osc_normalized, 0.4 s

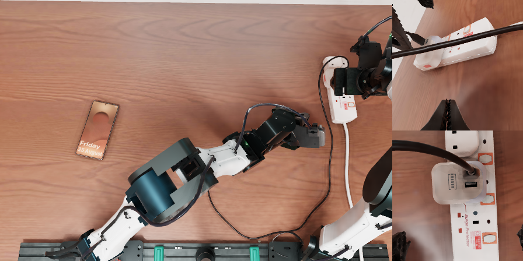R 431 -377 108, 40 2 -92, 3 -100 -1, 91. L 348 -256 82, 53 -76 -37, -73 -18 -66, 0. Camera 31 35 888, 32 -1 -95, 1 -100 1

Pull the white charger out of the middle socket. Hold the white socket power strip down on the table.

[0.119, 0.022, -0.088, -0.013, -0.029, -0.015, -0.87, 0.002, 0.000, 0.004, 0.000, 0.000, 0.000, 1.00]
